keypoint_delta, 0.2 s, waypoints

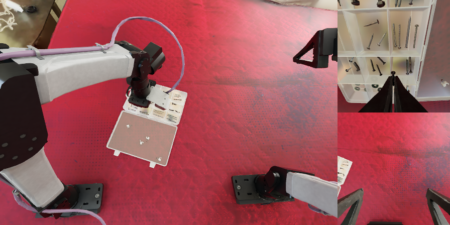R 351 243 247, -3 88 48, 100 -1 7, 90. L -78 505 263, 1 100 4, -31 4 -95, 2. Camera 562, 2 92 40, 100 -2 0

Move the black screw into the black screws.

R500500500 L499494500501500505498500497
